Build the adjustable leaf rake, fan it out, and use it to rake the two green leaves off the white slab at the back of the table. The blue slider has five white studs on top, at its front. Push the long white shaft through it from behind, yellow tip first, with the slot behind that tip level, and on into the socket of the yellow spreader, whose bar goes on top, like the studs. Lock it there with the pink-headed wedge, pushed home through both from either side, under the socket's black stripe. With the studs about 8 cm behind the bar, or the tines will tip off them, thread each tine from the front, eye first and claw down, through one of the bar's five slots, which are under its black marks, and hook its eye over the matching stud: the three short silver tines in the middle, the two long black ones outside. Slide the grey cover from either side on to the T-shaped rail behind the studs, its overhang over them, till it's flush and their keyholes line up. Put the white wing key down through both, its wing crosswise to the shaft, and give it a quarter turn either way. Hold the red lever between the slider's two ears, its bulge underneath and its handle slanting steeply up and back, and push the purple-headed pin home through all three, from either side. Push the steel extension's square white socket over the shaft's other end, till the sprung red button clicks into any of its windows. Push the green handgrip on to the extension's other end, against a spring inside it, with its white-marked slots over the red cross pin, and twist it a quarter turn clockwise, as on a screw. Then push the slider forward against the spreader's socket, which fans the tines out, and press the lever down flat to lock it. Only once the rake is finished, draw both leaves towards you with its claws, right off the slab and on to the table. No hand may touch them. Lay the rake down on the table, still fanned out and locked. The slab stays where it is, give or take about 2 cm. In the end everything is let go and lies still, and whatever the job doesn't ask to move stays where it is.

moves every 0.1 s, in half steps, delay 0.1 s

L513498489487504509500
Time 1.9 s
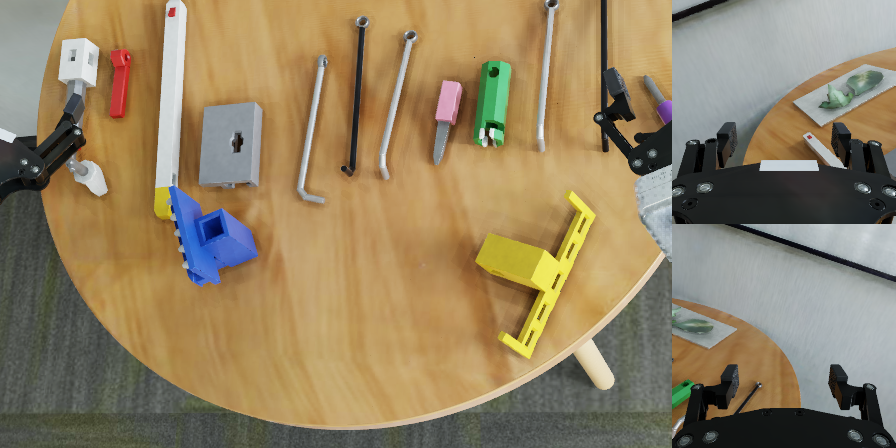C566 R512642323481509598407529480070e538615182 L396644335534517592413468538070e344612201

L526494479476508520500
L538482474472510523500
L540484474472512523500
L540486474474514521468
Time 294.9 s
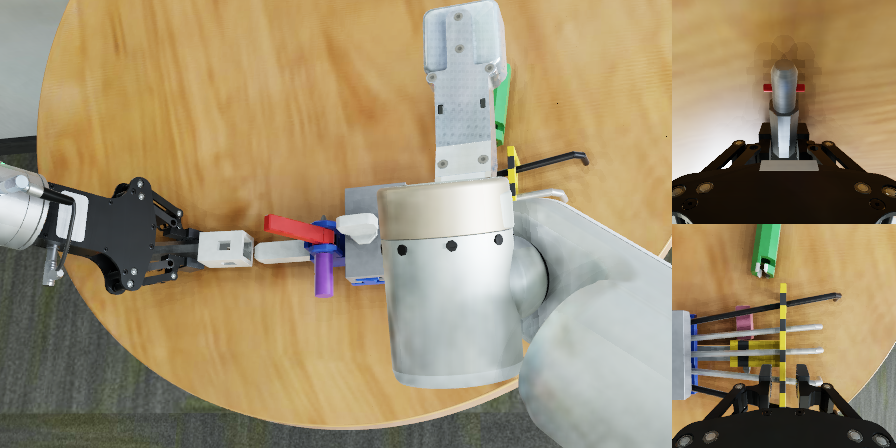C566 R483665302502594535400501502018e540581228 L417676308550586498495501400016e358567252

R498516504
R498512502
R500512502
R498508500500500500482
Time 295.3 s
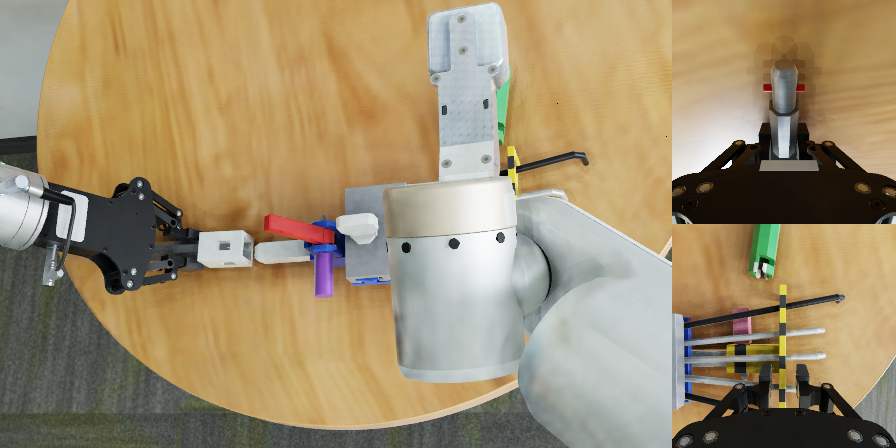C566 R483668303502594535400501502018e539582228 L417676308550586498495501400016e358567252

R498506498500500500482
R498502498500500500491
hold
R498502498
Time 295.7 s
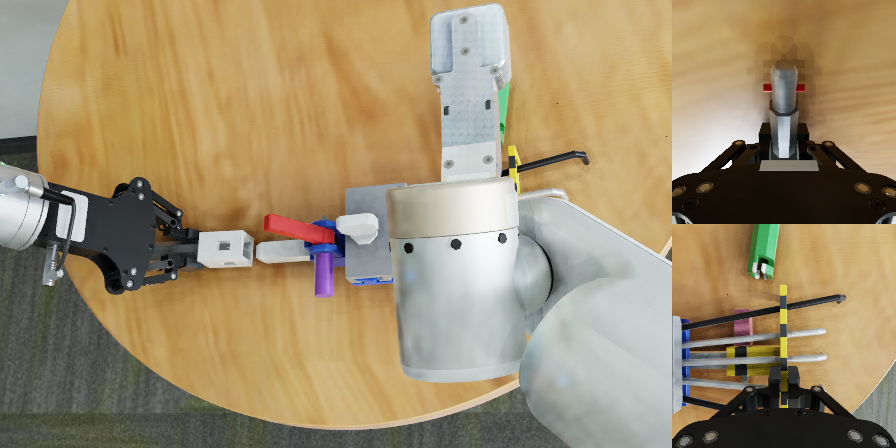C566 R483668303502594535400501503005e539582228 L417676308550586498495501400016e358567252

R498502498
R498502498
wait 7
L502500498498498500490
L506500495
L507500493500496498490
L509500493
L511500493
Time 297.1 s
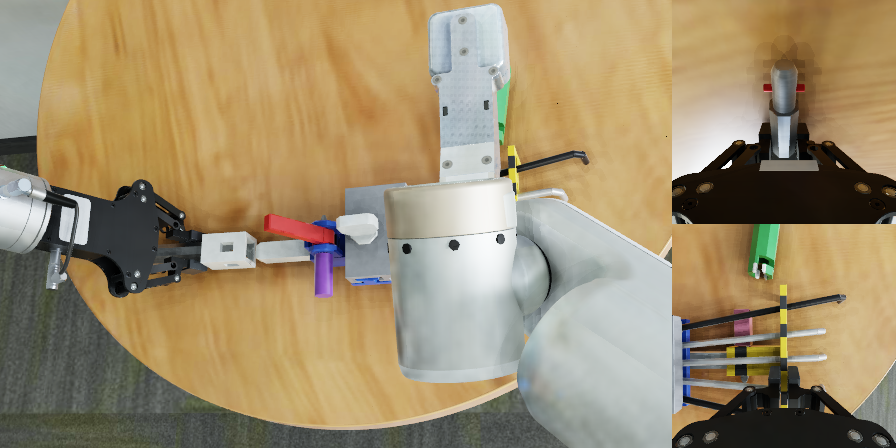C566 R483668303502594535400501503005e539582228 L418676307551586499497501400016e358567252

L516500494498498498490
L518500496
L518500496
L516500498e502510498
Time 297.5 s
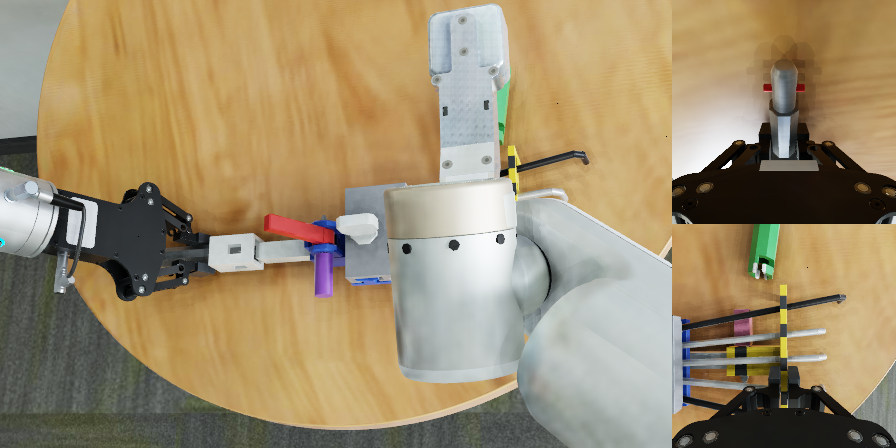C566 R483668303502594535400501503005e539582228 L420676306551586499498500400016e358567252

L518500498
L520500498
L516500498
L518500498
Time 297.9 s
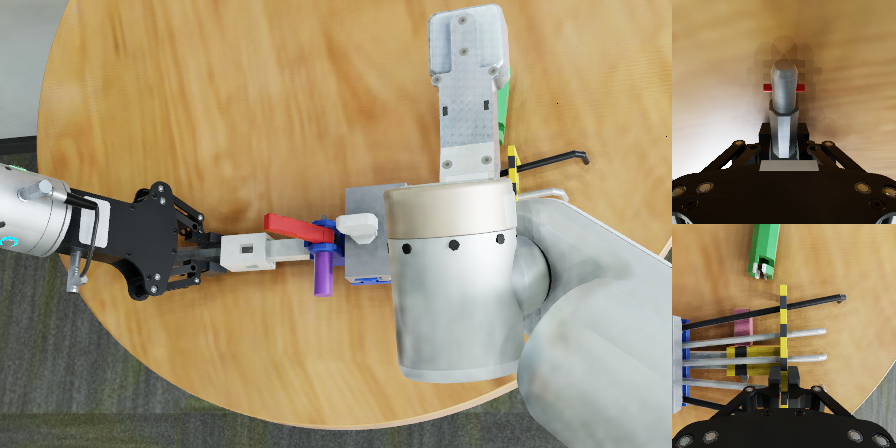C566 R483668303502594535400501503005e539582228 L422676306551586499498500400016e358568252

L520498498
L520498498
L522500498
L524498498
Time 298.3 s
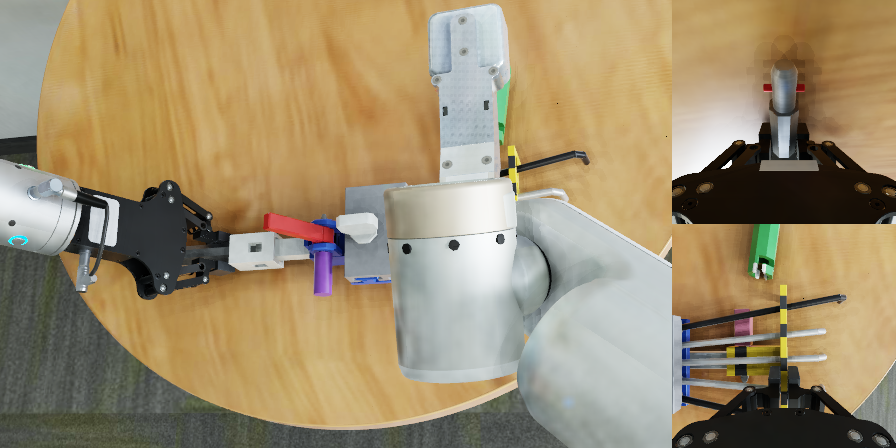C566 R483668303502594535400501503005e539582228 L425676306551586499498500400016e359568252

L522498496
L520500496
L522500498
L522498498
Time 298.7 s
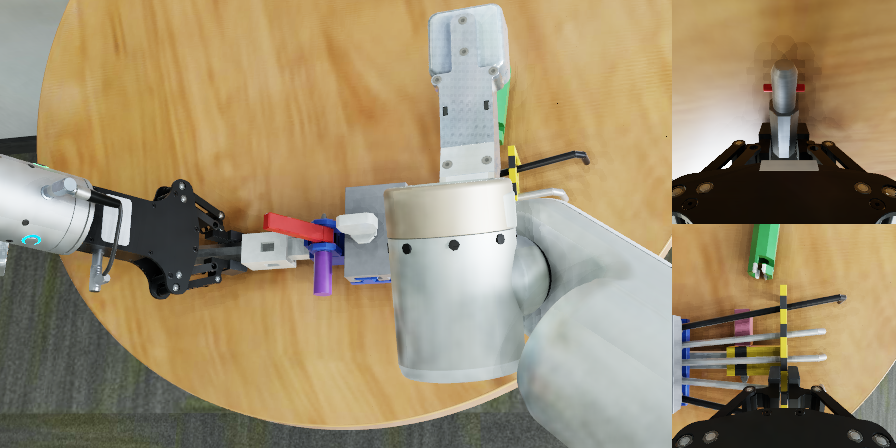C566 R483668303502594535400501503005e539582228 L427676306551586499498500400016e361569253

L518498496
R498502498 L516498496
R498502498 L516498494
R498502498 L516498494
R498502498 L516498494
R498502498 L516498494
R498502496 L516498494
R498502496 L516498494
R498502498 L510500495
R498502498 L504500498
R498502496 L502500498
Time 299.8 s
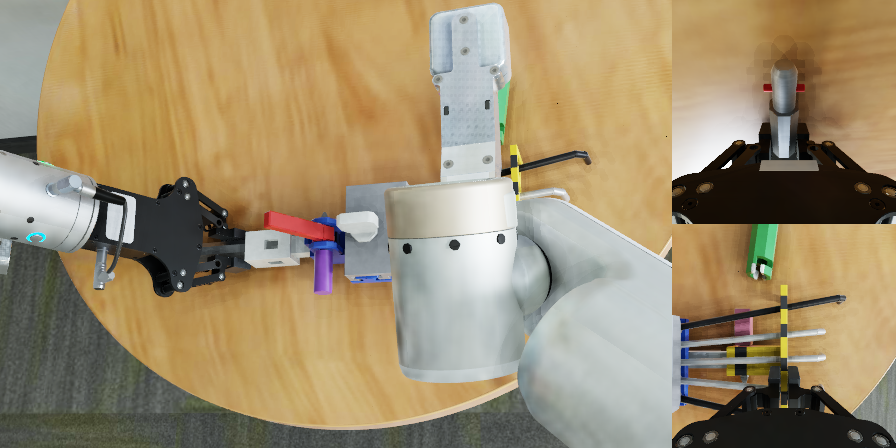C566 R484668304502594535400501503005e539582228 L427676307551586499498500400016e361569253

R498502496 L498500498
R498502498 L492500499
R498502498 L492500499
L488500499500498502490
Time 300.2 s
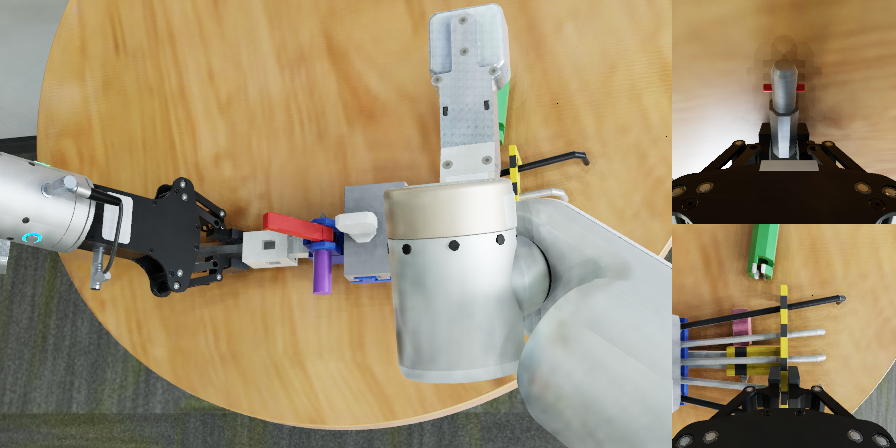C566 R483668303502594535400501503005e539582228 L426676307551586499498500400016e361569253

L486500501
L486500503
R504502498 L490500503
R504502498 L492502503
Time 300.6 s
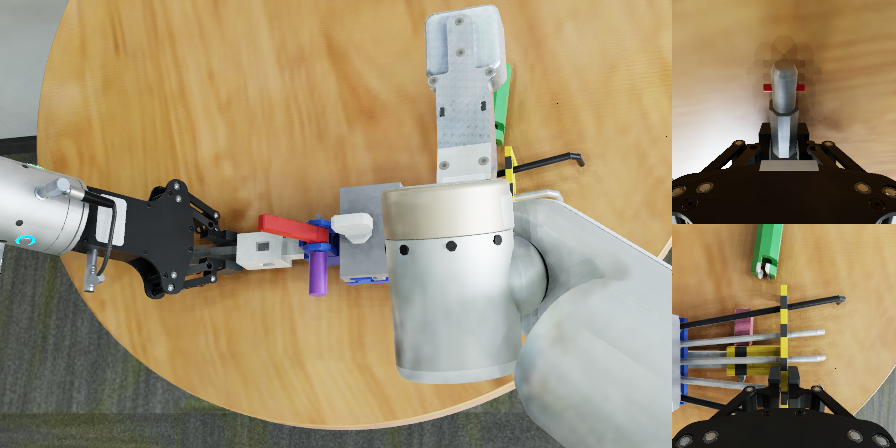C566 R483668303501594535400501502005e539582228 L426675306551586499498500400016e360568252

R504502498 L492502503
R504502500 L492502503
R504502500 L492502503
R504502500 L492502503
R504502500 L494502503
R504502500 L494502503
R504502500500500500514 L494500503500500502514
R504500498500500500512 L494500503500500502512
R504500498500500498510 L494500503500500500510
R500496500
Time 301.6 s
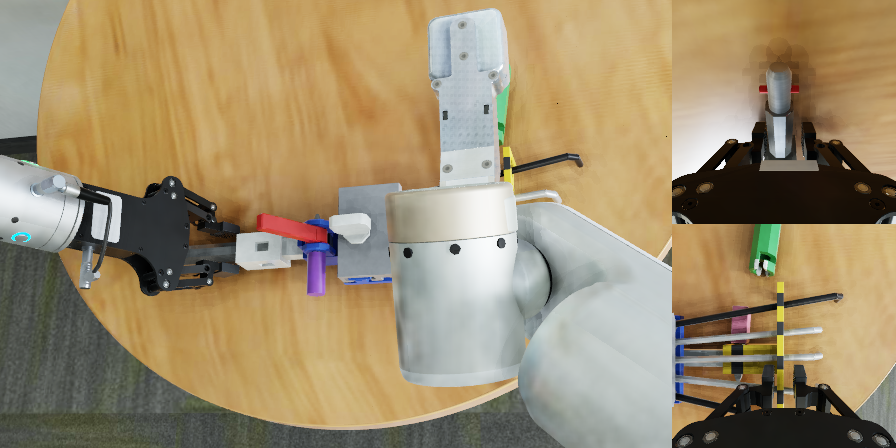C566 R483668303502594535400501503015e539582228 L424675307551586500498501400027e359567252

R500474496 L486476497
R497452490 L475450494
R497438514506502501500 L482444498496490498500
R493436535510504501500 L497454492489482493500
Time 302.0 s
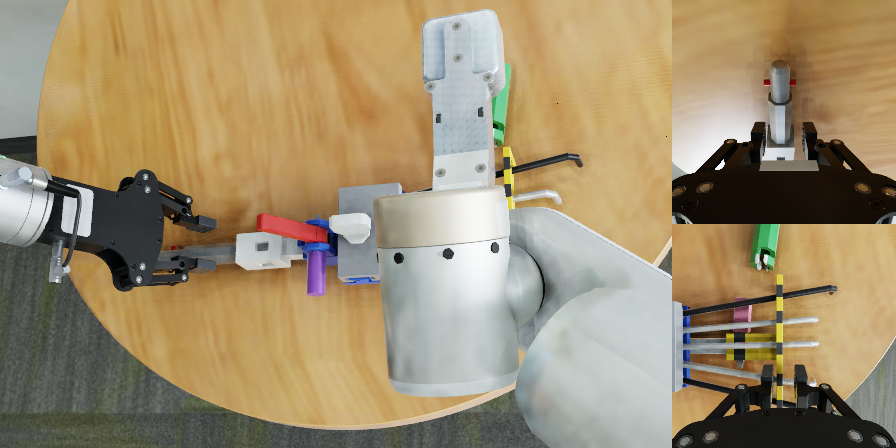C566 R483663301502594535400501503015e540581228 L420668307551586500502499400027e355564251

R492462559512508501520 L509468489487478491500
R487488574514510501520 L511476489487478491500
R491502569512508499513 L515480490489482491500
R489508567512508499500 L513482491487482491500
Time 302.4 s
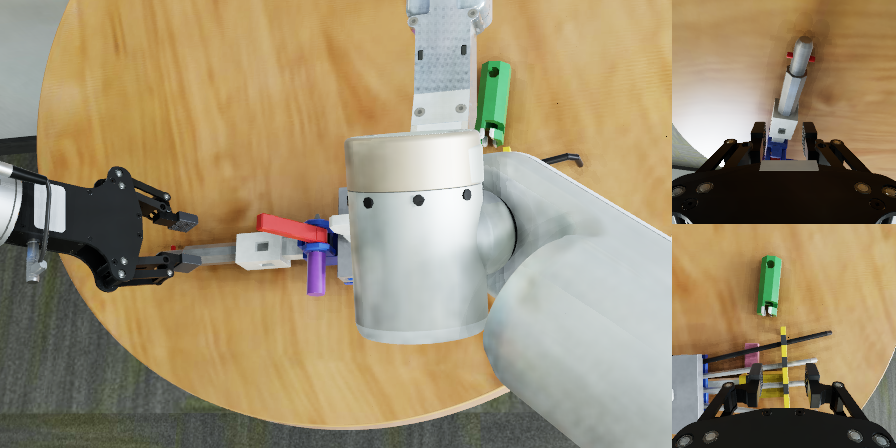C566 R482659313505591542400501509034e535580231 L422663305556583501516490402027e350562249

R490512565512508501500 L511484491487482493500
R490514557510508501500 L511486491489484493500
R494510541506506499500 L509490493491488495500
R493512529 L507492493491490495500
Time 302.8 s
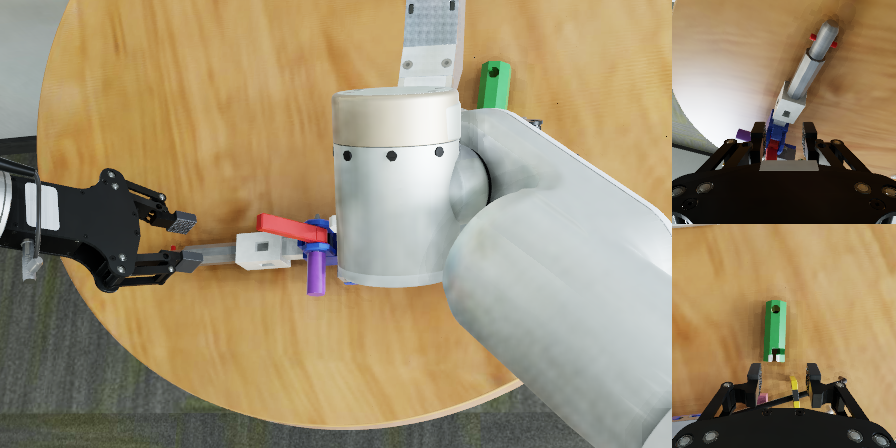C566 R480662324507588547401501514034e528582235 L423660305559581502527482405027e347561248

R496516524504502500500 L507492493493492495500
R498518520 L507494493494492497500
R497514514504502500500 L507494493494492497500
R497508514 L507496493494494497500
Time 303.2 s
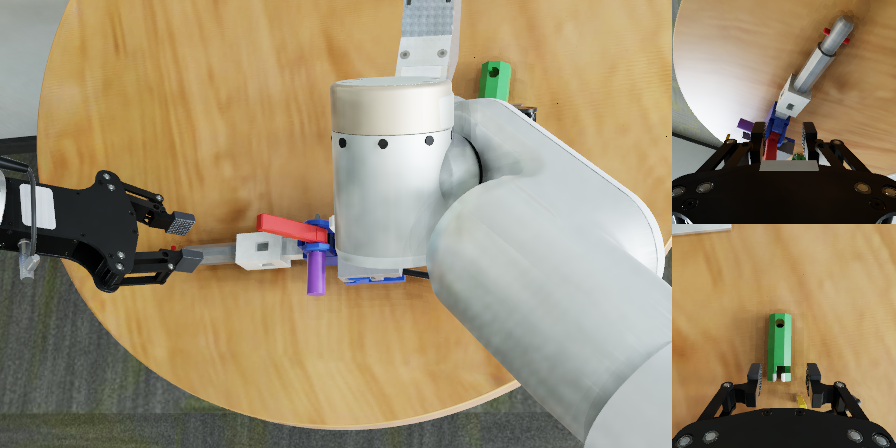C566 R480666327508587549401501515034e524583236 L424658304561579502532477408027e346562247

R495508513 L504498496496496496500
R497508512 L506496495496496498500
R497508512502502502500 L506496495496494498500
R497506512 L506496495496496496500
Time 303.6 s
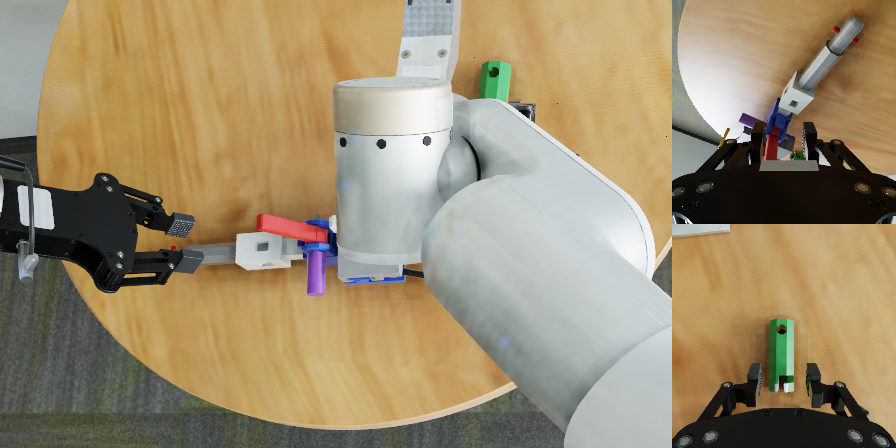C566 R480668329508587549401501516034e522584236 L424657304562578502535475410027e346562247

R497502508 L504498496
R499496506 L504500496
R498496504 L504500496
R498496504 L504500498
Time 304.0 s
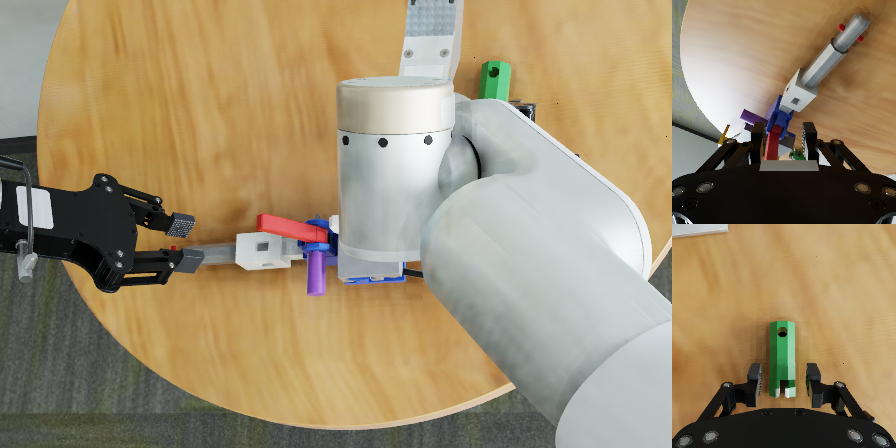C566 R479669329508587549401500516034e521585237 L424657304563578502536473410027e345562247

R498496504 L504500498
R498494504 L504500496
R498494504 L506500495
R498496504 L506500495
R498496504 L504500496
R498494504 L504500496
R498494504 L504500496
R498496504 L504500496
R498496504 L506500495
R498494504 L504500498
R498494504
R498494504
R498494504
R498494504
R498496502
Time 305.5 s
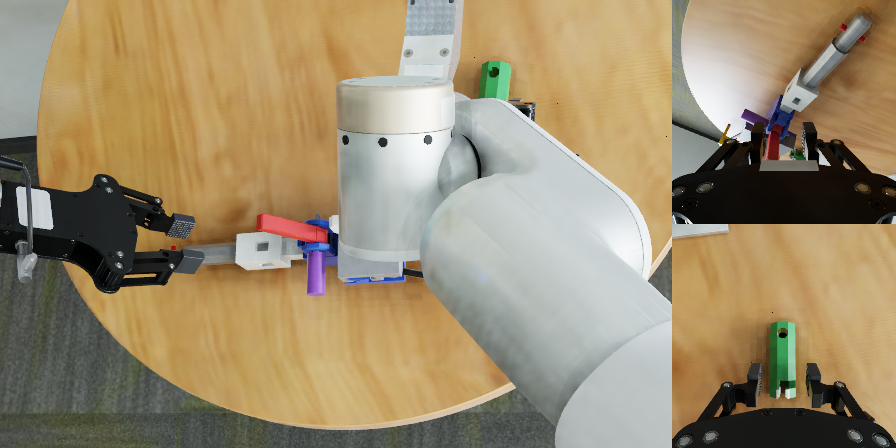C566 R479669330508587549401500516034e521585237 L425657303563578502535473410027e345562247

hold
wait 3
R501510506
R503520510
R503524508
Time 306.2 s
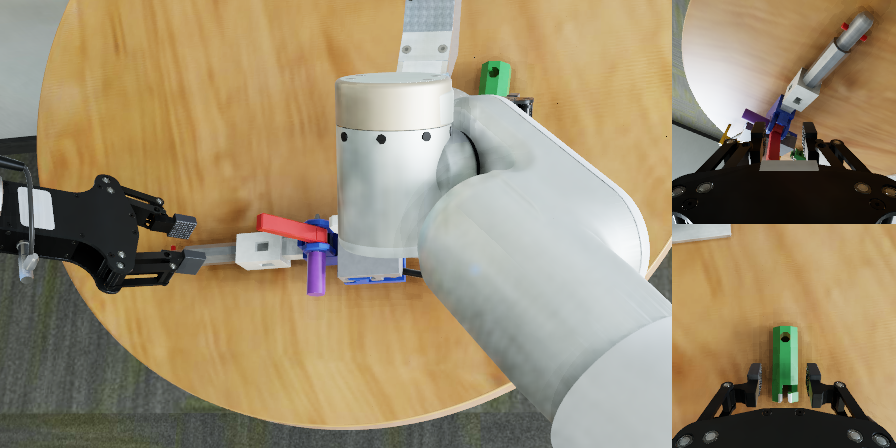C566 R479670331508586550401500516034e520585237 L425657303563577502535473410027e346562247

R502520502
R502516502
R502516504
R502518504
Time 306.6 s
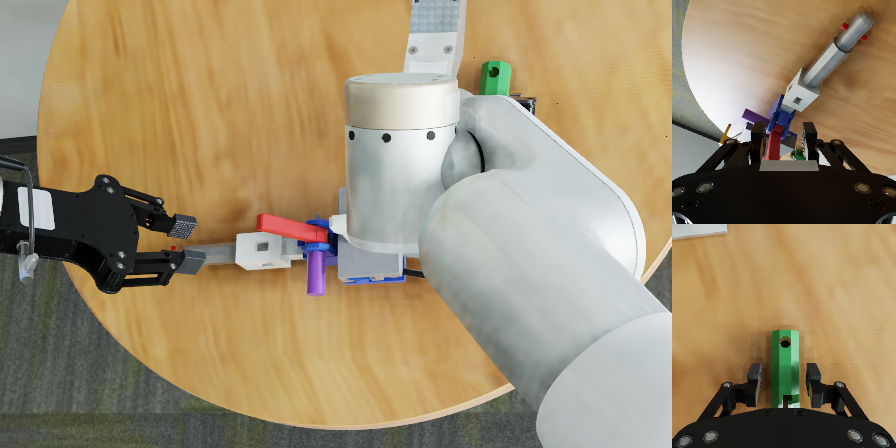C566 R480673332508586550401500516034e517586237 L425657303563577502535473410027e346562247

R502514502
R502514502500500500495
R502514504500500500495
R502512500500500498467
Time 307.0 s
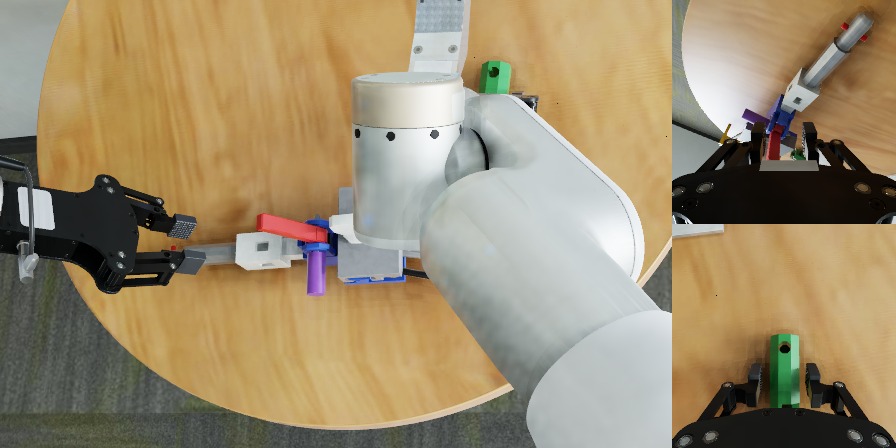C566 R480675333508586550401499516031e516586238 L425657303563577502535473410027e346562247

R502506498500500498469
R500504498498500500479
R502504498498500500479
R502504498500500500479
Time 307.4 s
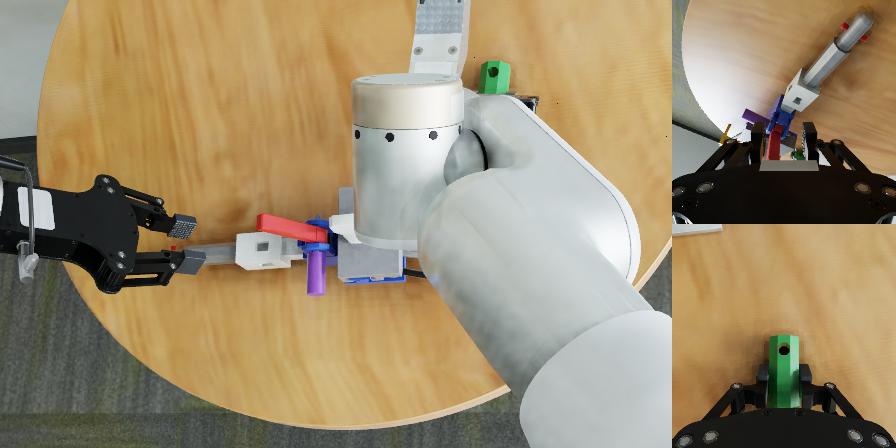C566 R480675334508586550401500516022e515587238 L425657303563577501535473410027e346562247

R502504496
R502504496
R504504498
R504504498
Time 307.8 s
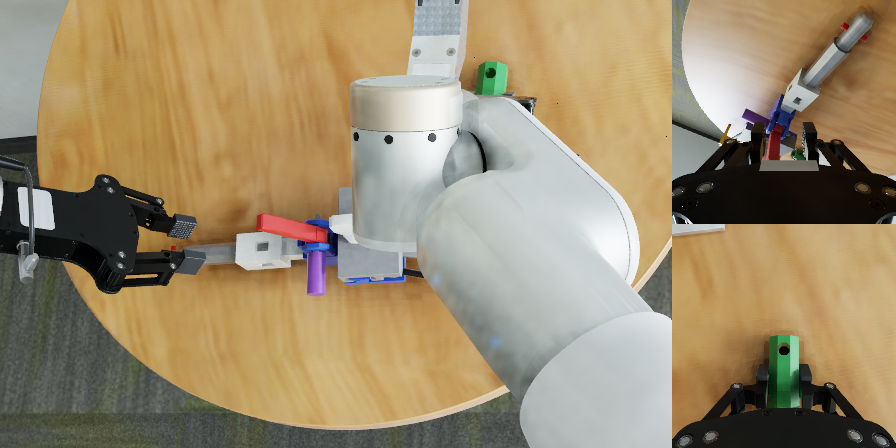C566 R479675333508586551401500516022e516586238 L425657303563577501535473410027e345562246

R504504498
R504504498
R504504498
R504504498
R504504498
R504504498
R504502498
R504468498 L508474495492488497500
R502432498 L515448492483478492500
R490414499503490506490 L520434494481476488500
R481420490503482508490 L518436494481476488500
R477446474503474512490 L516446494479476488511
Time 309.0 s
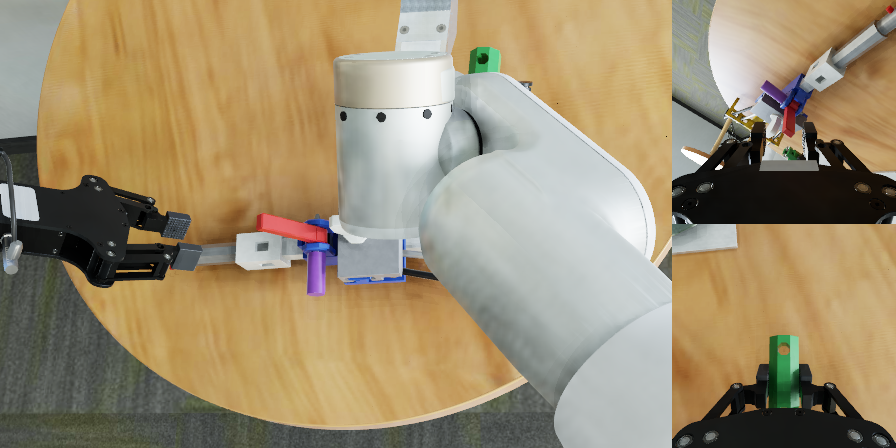C566 R479663331504586550401498511022e524582236 L428646301568573501547457423027e342560245

R469460469505466514490 L516454494479476488511
R472470463505464514490 L516468494479476490508
R472470461505466514490e555494468 L517476490477478490500
R472470461505466514490e549496469 L517480490477478488500
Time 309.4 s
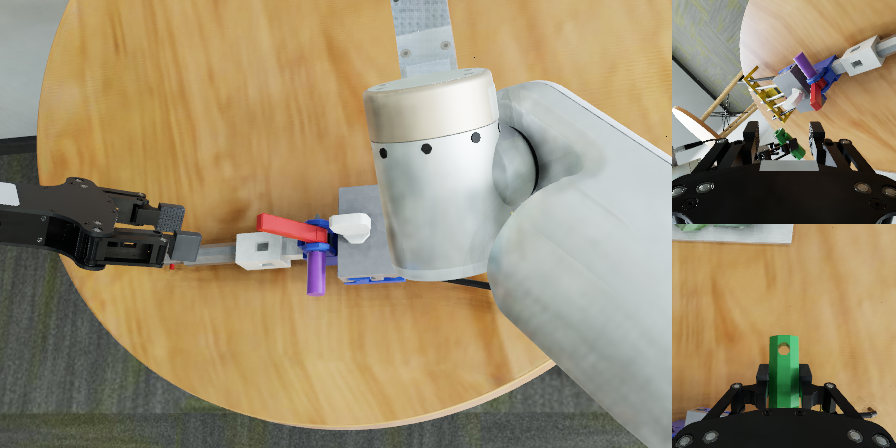C566 R472656324483584552402489486022e535579232 L432639299574567502555441440037e339560242

R468472459506466516490 L515480492477478488500
R470472459508466515490 L513480491475478490500
R472474459509464513490 L515480490475480490500
R474472460509466513490 L515488490475482488500
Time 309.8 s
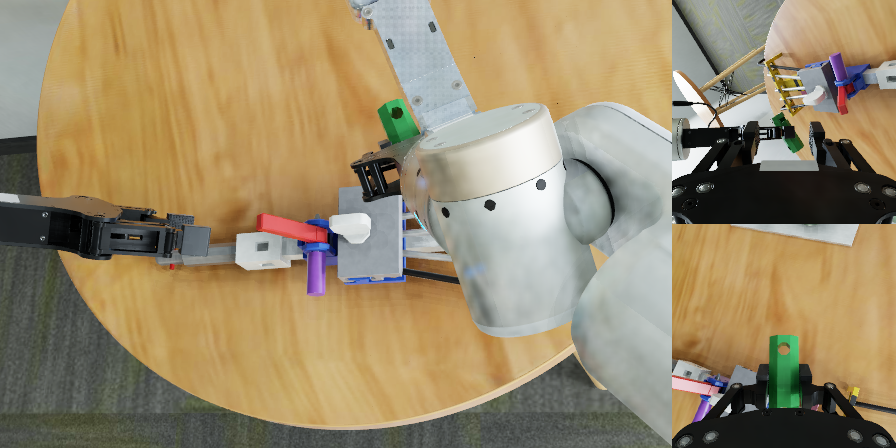C566 R466652315462578549410481461022e543577226 L436634297579561502557427461037e338561241

R472472461510466515490 L515496490473482489500
R472472461512466515490 L513508493473480491500
R474472460512468515490 L515514492473482491500
R472476461512468515490 L517522490471484491500
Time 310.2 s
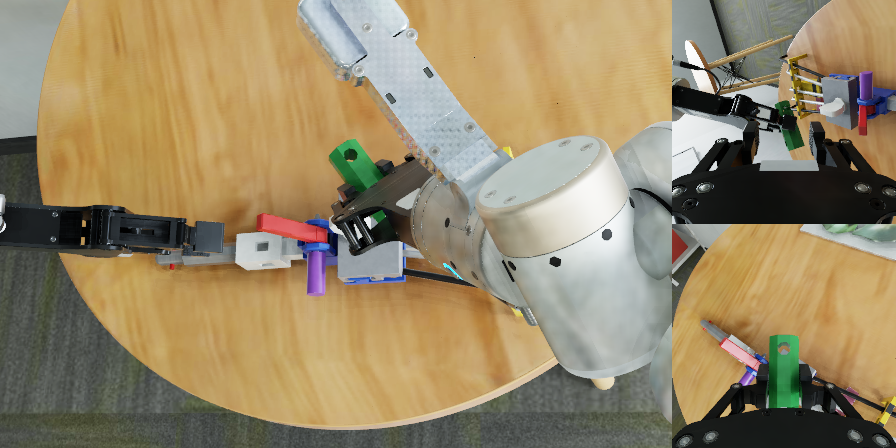C566 R459647307442570543425475439022e549575223 L440634296584554501554417485037e338564241

R472480463512468515490 L515528490471484491500
R484488478507482507490 L507522493483490496500
R486494481507486507490 L500512496
R480492476509480511490
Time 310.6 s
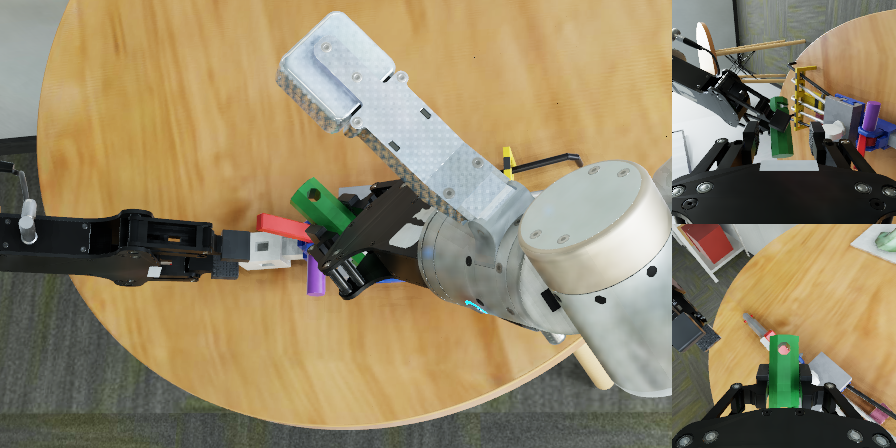C566 R455644301431562537438475426022e551575221 L442637294586551500551414499037e340566242

R483496474507480509490
R495498488505490506490
R493496491505492506490e501510494
R493498489505492506490
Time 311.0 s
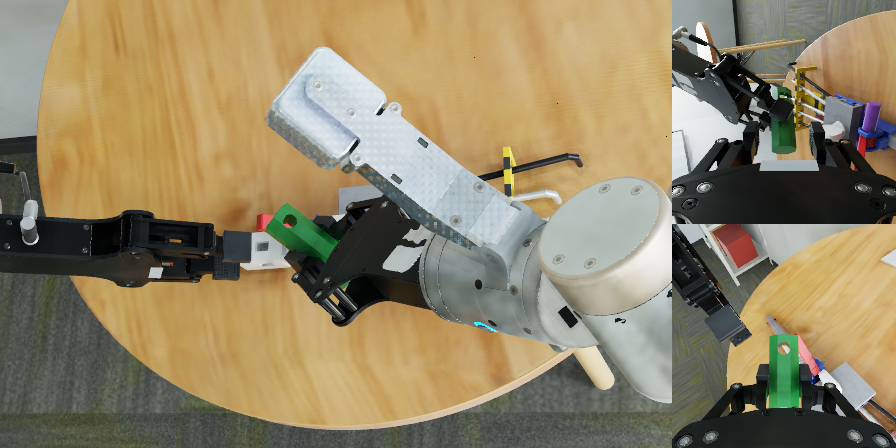C566 R452644297424557531448475418022e551575220 L442637294586551500551414499037e340566242

R491496489505492506490
R491496489505490506490
R491496489505490506490
R491498489505490506490
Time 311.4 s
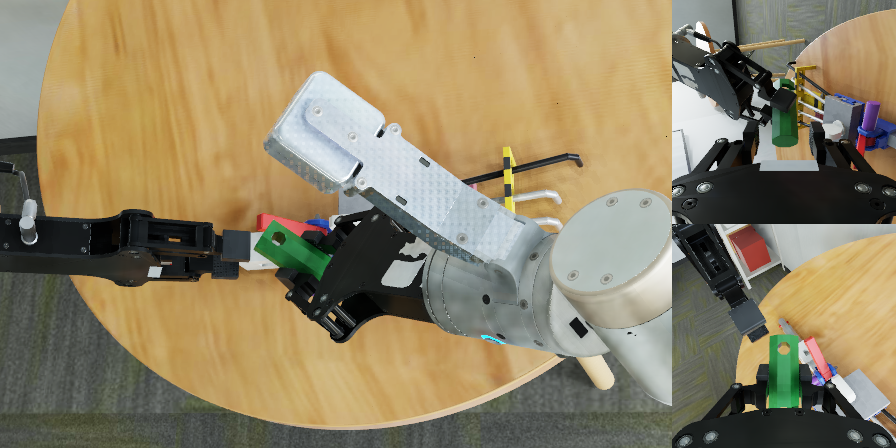C566 R451643295420553528454476415022e551577219 L442637294586551501551414499037e339566242

R491498491502494504490
R496498496
R496498498
R496496500
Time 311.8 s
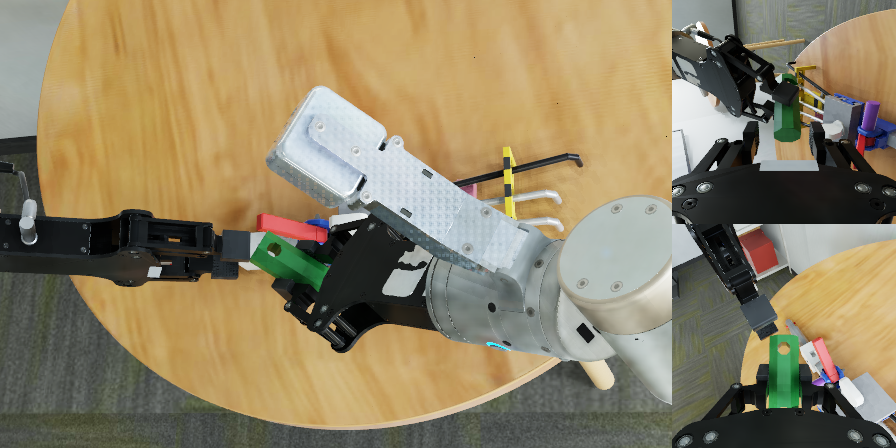C566 R450643294419551527456476413022e551577219 L442637294586551501551414499037e340566242

R498496500
R498496500
R496496500
R496496500
R496496500
R498496500
R498496500
R498496500
R498496500
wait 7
L510508501
L520514502500502498500
L524518498
L516514498
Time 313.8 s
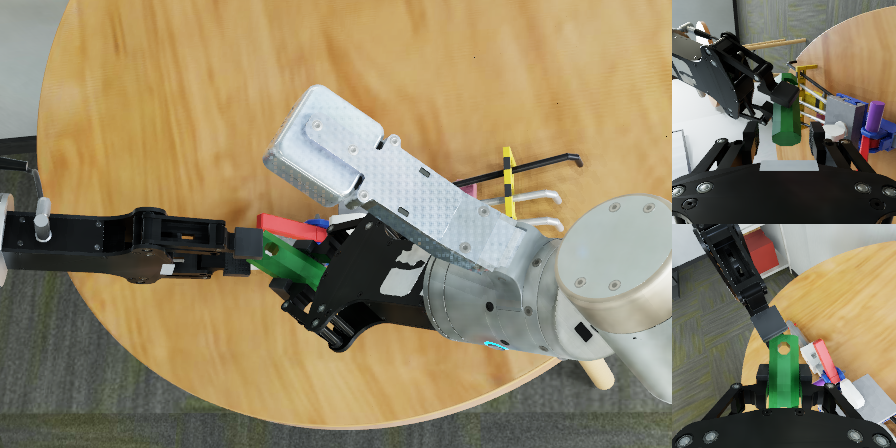C566 R450643294418551527456476413022e551577219 L445639295586550500550414499037e341567243

L514510499
L514508499
L516510496
L514510499
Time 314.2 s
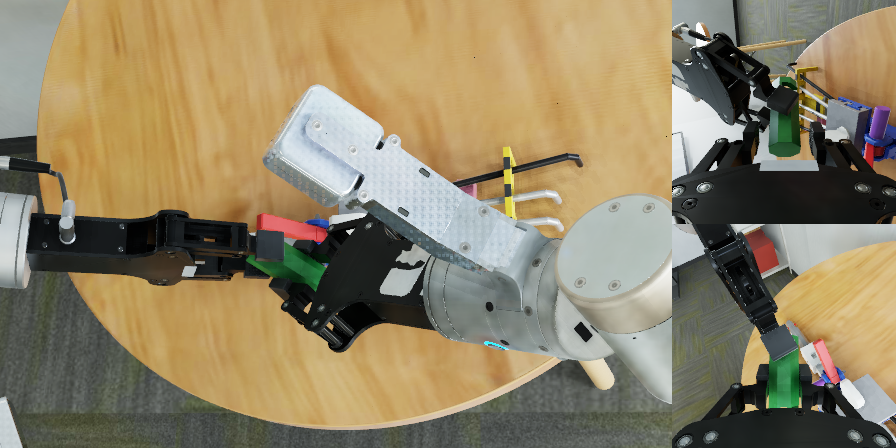C566 R450643294418551527457476413022e551577219 L447641295586550500550414499037e343569244

L512508499
L510506499
L508504497500500498463
L504504498500500498463
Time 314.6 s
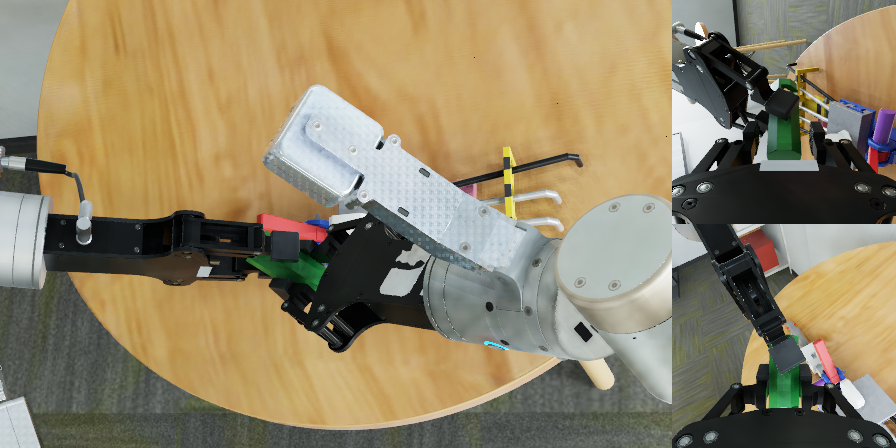C566 R450643294418551527457476413022e551577219 L449642295587550500550413499026e345569245

L502502498500502500474
L502500498500502500479
L502500498500500500479
L502500498500500500479
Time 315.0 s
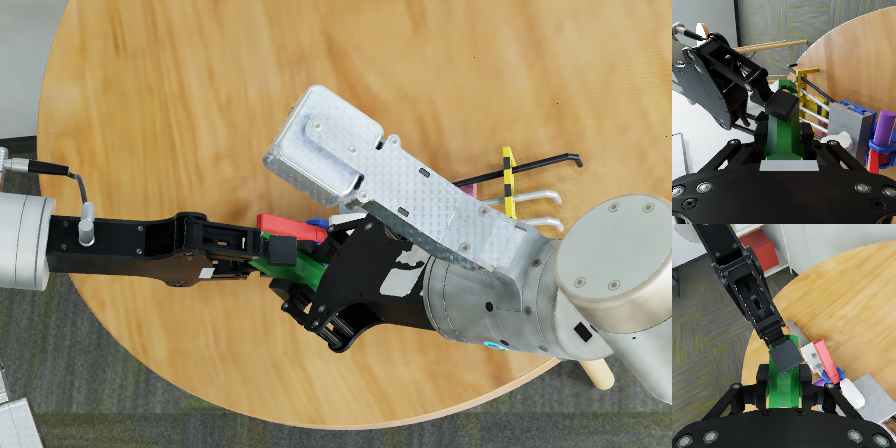C566 R450643294419551527457476413022e551577219 L449642295587550500550413499022e345569245

L502500498
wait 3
R500500500500500500514
R500500500500500500514
R500500500500500500512
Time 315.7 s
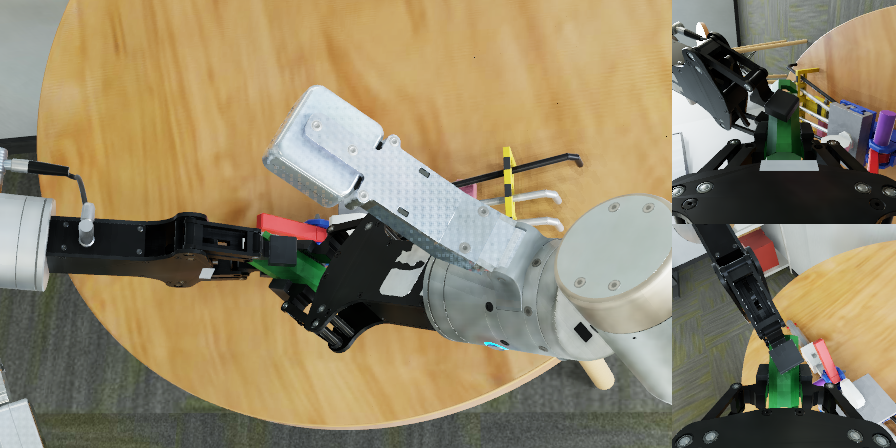C566 R450643294418551527457476413031e551577219 L449642295587550500550413499022e345569245

hold
R525486491
R551470483
R549474491
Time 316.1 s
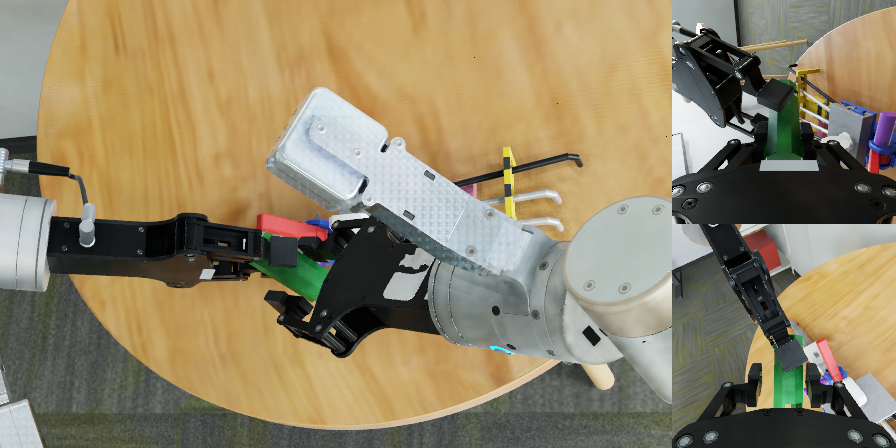C566 R454640292418551526457476413034e553576218 L449642294587550500550413499022e345570245

R526486503493510493500 L486508501488494501490
R513494511484516485500 L470514503478486502490
R506494520482522482500 L455520509472480503490
R502496524482524480500 L449520509470480503490
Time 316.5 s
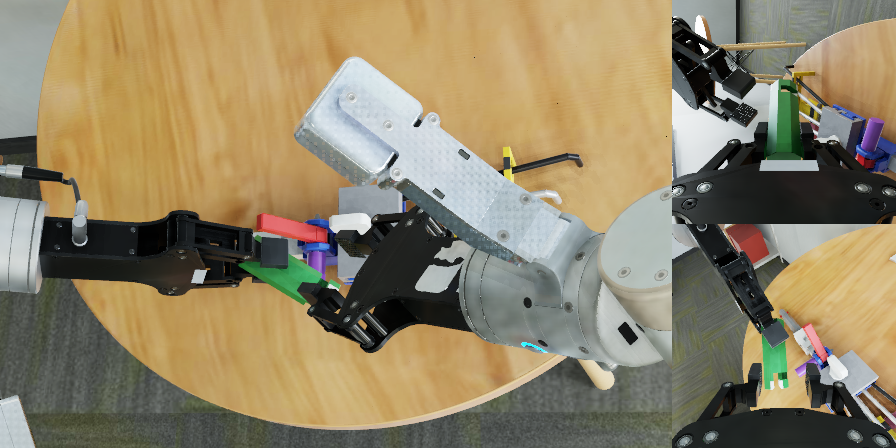C566 R458639294426561530445472421034e555572216 L445644295586550500550414514022e344569244

R494502521482524480526 L449520509468480505490
R494504523482524482526 L450520507468478505490
R494510521482524482518 L451520509470478503490
R496516524482526480500 L451520509470480503490
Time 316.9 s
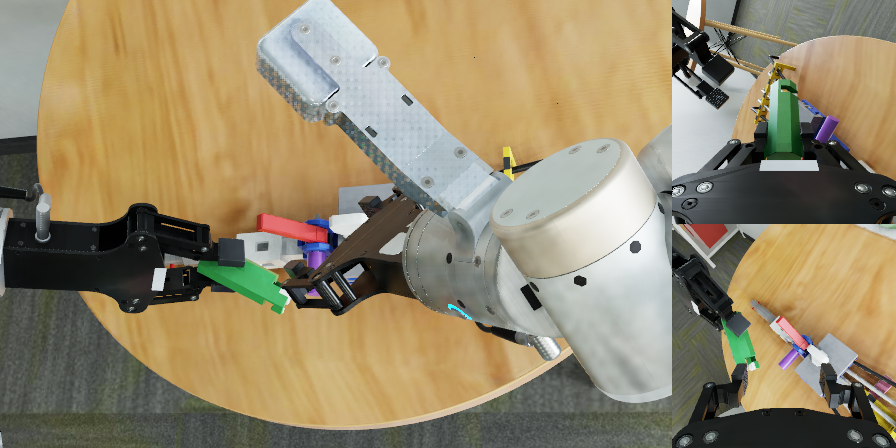C566 R458641298442575532428471437059e551572222 L436647295585552501547422541022e341569242

R494518525482526480500 L449520509470478505490
R494518523484526479500 L448520507470478505490
R496518524484526481500e453520535 L449518509470478505490
R496520522484526481500e447518535 L451518509470478505490
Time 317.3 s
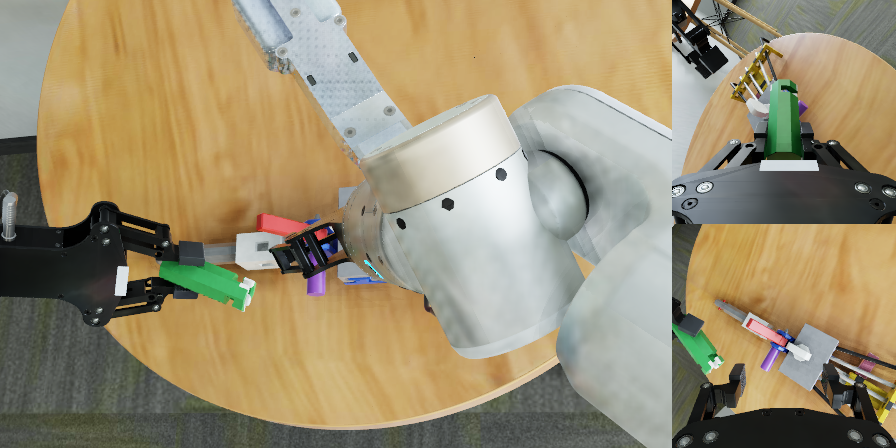C566 R458644303460586532413476456060e542574229 L427651296584554501541435564022e339569241

R496524522484528481500 L449518509470478503490e489506489
R494524523484526479500 L449520509470478503490e489510487
R497520526486528479500 L449522511470476503490
R497520526486528479500 L451520509472476503490
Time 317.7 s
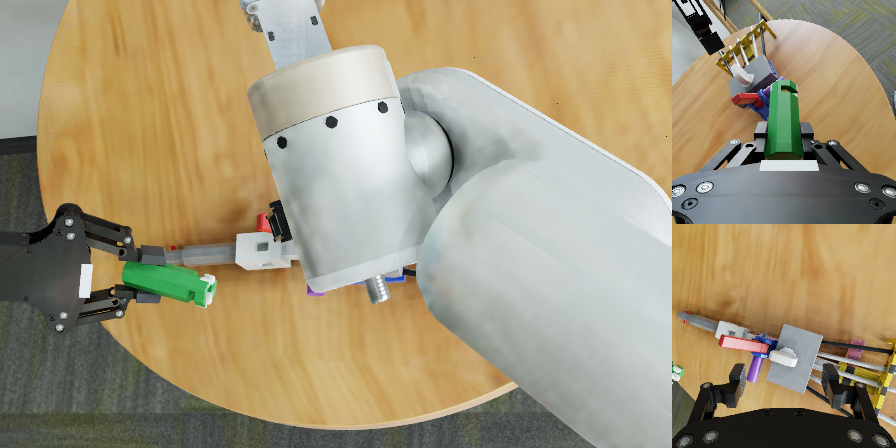C566 R457649307479594527404485477060e530575236 L418654297583556502531452582022e338569239

R498522522486528479500 L448520507470476505490
R498522524488530477500 L448522505470476505490
R498538520490524481500e419524516 L450520507470476503490
R496548517493516487500e430534507 L452520505472478503490
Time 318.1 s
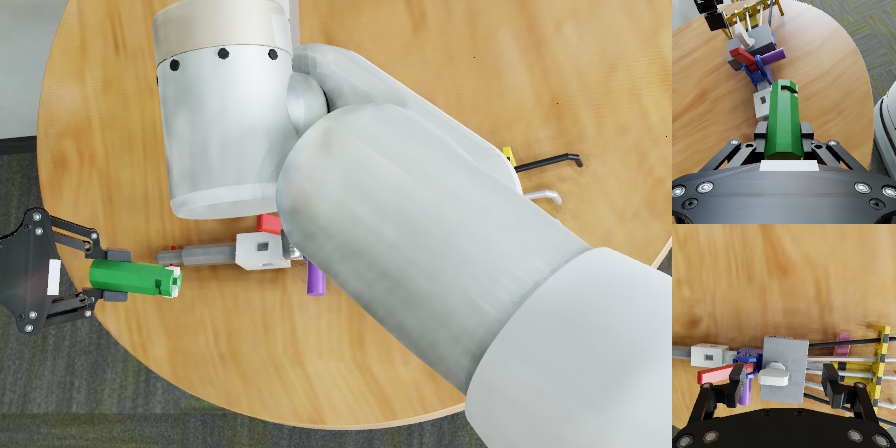C566 R457653312498597522400498497060e517576241 L409658298582558503517472594022e336570238

R498544502493510495500 L466514505484486504490
R500520498496504498500 L470512505484486504490
R502506500 L468512503480484502490
L466514503482486502490
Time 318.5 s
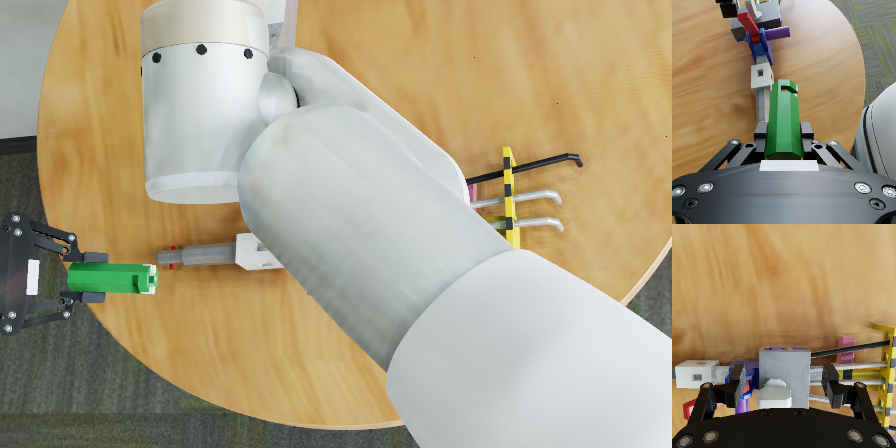C566 R457659312501598519400500502060e510579242 L403660299580560503507485599022e336571237

L478508504490492501490
L482506506492492501490
L486504503492492501490
Re498512496 L484506504490492501490
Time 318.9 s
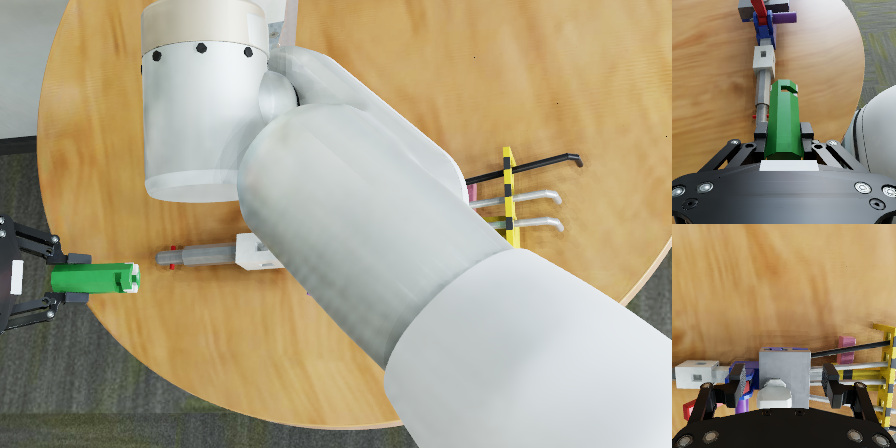C566 R457659312501598519400501502060e509580242 L400662299580560504501492600022e336572237

Re498512496 L482506504490492501490
L482506504490490501490
L484506504492492501490
L486504501494494501490
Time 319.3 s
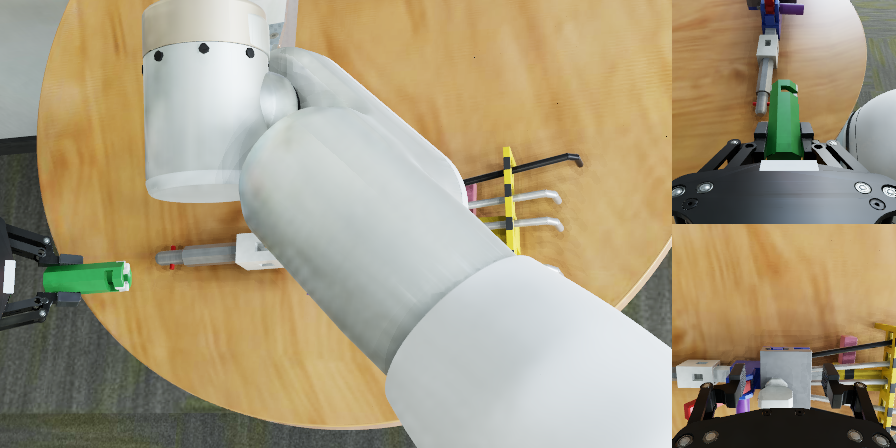C566 R456659312500598519400500502060e509581241 L397663300579561504496499600022e336572237

L492502503
hold
hold
hold
